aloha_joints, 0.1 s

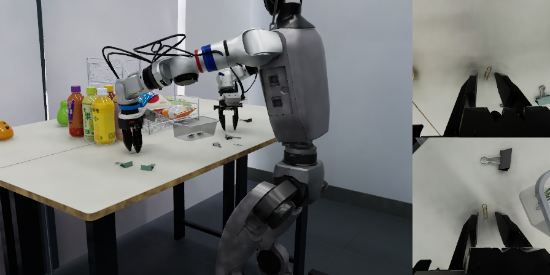R joints -71 -45 81 34 6 -32 70, 256 -130 15, -26 23 -94, 67 75 0, 31. L joints -76 43 -88 74 -17 -21 -70, 334 243 14, -1 -7 -100, -100 10 1, 31. Camera -522 1077 351, 57 -78 -25, -81 -59 0
[-1.334, 0.750, -1.539, 1.298, -0.295, -0.371, -1.219, 0.37, -1.242, -0.790, 1.406, 0.598, 0.104, -0.552, 1.221, 0.38]

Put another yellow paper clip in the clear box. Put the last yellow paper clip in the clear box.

[-1.316, 0.718, -1.536, 1.367, -0.293, -0.411, -1.211, 0.26, -1.229, -0.770, 1.415, 0.622, 0.087, -0.564, 1.208, 0.26]
